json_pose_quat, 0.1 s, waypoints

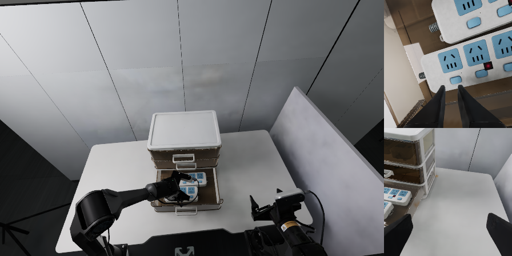R 108 -304 267, 88 5 -46, 11 -99 9, 100. L 219 56 79, 25 5 -97, -34 -93 -14, 16. Camera -118 -29 920, 67 -4 -74, -9 -100 -3
{"right": {"position": [0.108, -0.304, 0.267], "rotation": [0.011, 0.852, 0.070, 0.518], "gripper": 0.100}, "left": {"position": [0.219, 0.056, 0.079], "rotation": [0.049, -0.975, 0.181, -0.118], "gripper": 0.016}}

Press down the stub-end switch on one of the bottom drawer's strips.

{"right": {"rotation": [0.012, 0.852, 0.070, 0.518]}, "left": {"position": [0.223, 0.058, 0.078], "rotation": [0.065, -0.978, 0.161, -0.113], "gripper": 0.015}}
